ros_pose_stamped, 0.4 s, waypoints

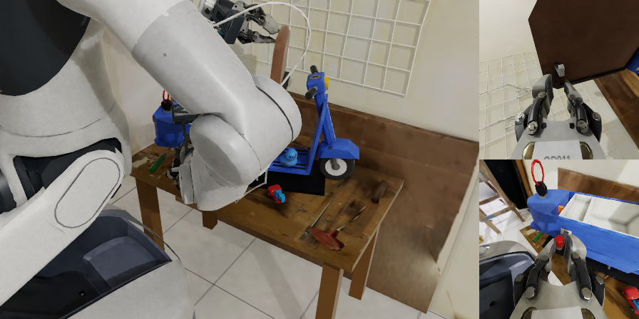R 280 -17 139, 46 86 -20, 88 -47 0, 16. L 499 -57 363, 57 -73 -38, -22 30 -93, 20. Camera -219 -780 684, 54 64 -55, 76 -65 0
right_pose: {position: {x: 0.2801, y: -0.0169, z: 0.1391}, orientation: {x: -0.664, y: -0.401, z: -0.542, w: 0.324}}
right_gripper: {position: 0.0162}
left_pose: {position: {x: 0.4990, y: -0.0572, z: 0.3633}, orientation: {x: -0.266, y: 0.785, z: -0.528, w: 0.183}}
left_gripper: {position: 0.0203}

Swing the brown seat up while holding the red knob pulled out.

right_pose: {position: {x: 0.2804, y: -0.0167, z: 0.1393}, orientation: {x: -0.664, y: -0.401, z: -0.541, w: 0.324}}
right_gripper: {position: 0.0042}
left_pose: {position: {x: 0.5053, y: -0.0652, z: 0.3653}, orientation: {x: -0.267, y: 0.780, z: -0.536, w: 0.184}}
left_gripper: {position: 0.0202}
